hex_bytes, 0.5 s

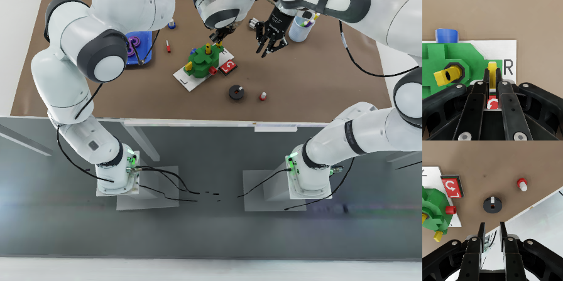R 196 807 606, -30 91 -29, 67 -1 -75, 23. L 45 886 726, -18 96 22, 75 -1 66, 10. Camera 1001, 1 95 31, 100 -1 0

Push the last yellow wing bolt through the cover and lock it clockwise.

800800800800800800BBF7DB7FD883800800800FFF
